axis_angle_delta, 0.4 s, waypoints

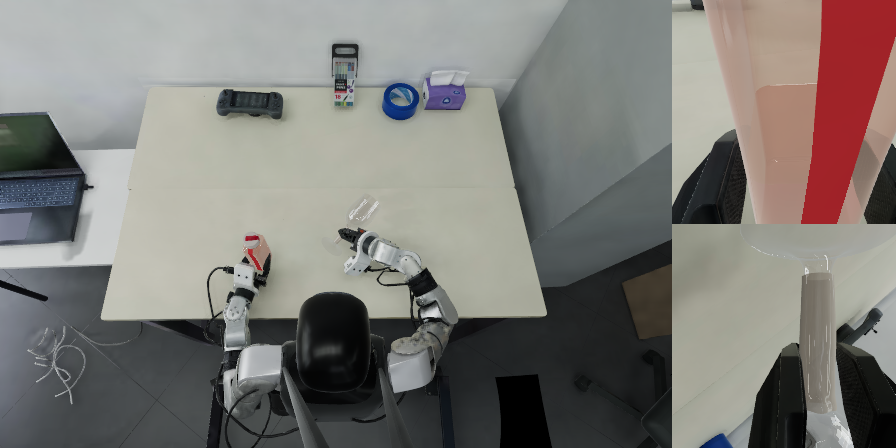R 352 -26 96, 56 57 -60, -5 75 66, 16. L 292 199 68, 96 -23 -16, -24 -97 1, 43. Camera -48 10 1067, 40 -1 -92, 1 -100 2

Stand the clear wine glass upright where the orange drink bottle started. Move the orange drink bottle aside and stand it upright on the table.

right position: 1.5 7.9 0.4; rotation: -0.45 -0.68 0.57 29.0; gripper: 0.0
left position: -0.2 0.5 0.5; rotation: 0.03 -0.99 -0.10 1.1; gripper: 0.0
